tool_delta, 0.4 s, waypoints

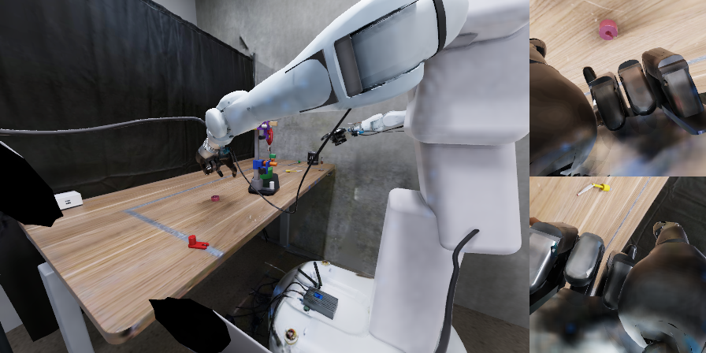R 364 75 1194, -92 29 -26, 12 -42 -90, 33, tips -24 -140 245, -22 -183 245, -5 -143 145, 21 -137 143, 37 -147 131. L -144 183 705, 27 91 32, -89 11 44, 50, tips -47 137 233, -47 198 231, -20 155 132, 0 156 130, 15 166 116. Camera 294, 0 26 97, 100 0 0

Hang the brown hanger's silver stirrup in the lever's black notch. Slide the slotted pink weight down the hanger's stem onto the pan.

R550461471511508482502t500499500i500501500m500500500r500500500l500500500 L509522509498519515503t500501500i500499500r500500500
